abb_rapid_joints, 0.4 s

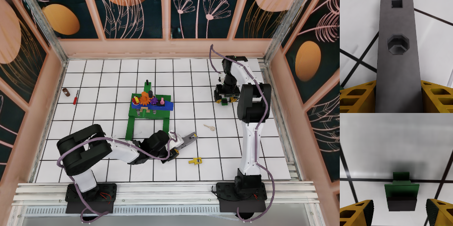R joints 2 138 116 -75 1 -2, 434 -293 29, -13 -1 -99, 5 -100 0, 55. L joints -61 100 34 21 0 0, 189 -33 15, 34 -61 -71, -87 -49 1, 34. Camera -167 -5 967, 49 -1 -87, -1 -100 1
T_ROB_R: MoveAbsJ [2.5,138.0,116.0,-75.1,0.5,-1.6], vmax, fine, tool0;
T_ROB_R: g_MoveTo 54.6;
T_ROB_L: MoveAbsJ [-60.6,100.3,33.6,21.3,0.2,-0.1], vmax, fine, tool0;
T_ROB_L: g_MoveTo 33.8;

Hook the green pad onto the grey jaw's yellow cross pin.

T_ROB_R: MoveAbsJ [2.5,138.0,116.0,-75.1,0.4,-1.6], vmax, fine, tool0;
T_ROB_R: g_MoveTo 13.0;
T_ROB_L: MoveAbsJ [-60.6,100.3,33.5,21.3,0.2,-0.1], vmax, fine, tool0;
T_ROB_L: g_MoveTo 0.0;
